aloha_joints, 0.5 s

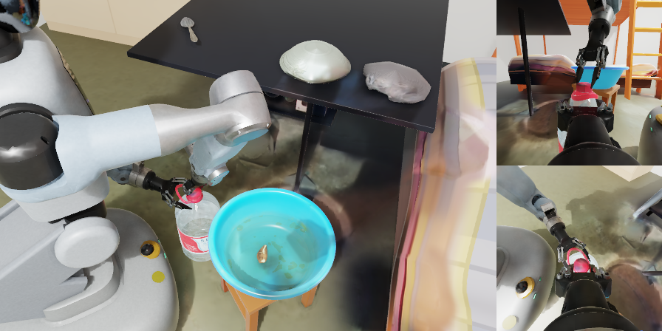R joints -150 -85 64 90 78 -7 -3, 334 90 348, -5 44 -90, 99 12 0, 47. L joints 72 -69 -13 -60 -14 -42 38, 336 92 296, 65 -75 -15, -76 -65 0, 79. Camera 95 -718 1339, 33 60 -72, 88 -48 1
[1.253, -1.211, -0.234, -1.043, -0.252, -0.741, 0.664, 0.77, -2.615, -1.490, 1.113, 1.573, 1.356, -0.118, -0.050, 0.45]

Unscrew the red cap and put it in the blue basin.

[1.253, -1.211, -0.234, -1.043, -0.252, -0.739, 0.662, 0.73, -2.663, -1.597, 1.174, 1.233, 0.790, 0.175, -0.628, 0.02]
